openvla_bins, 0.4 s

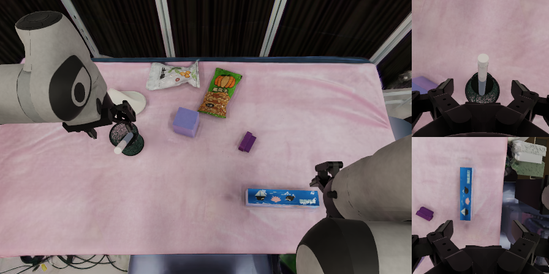R 221 139 511, 1 37 93, 1 93 -37, 85. L -246 -14 691, 5 52 85, -98 19 -6, 85. Camera 845, -1 -37 -93

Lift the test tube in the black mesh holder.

128 128 128 128 128 128 255 128 132 133 128 128 128 231
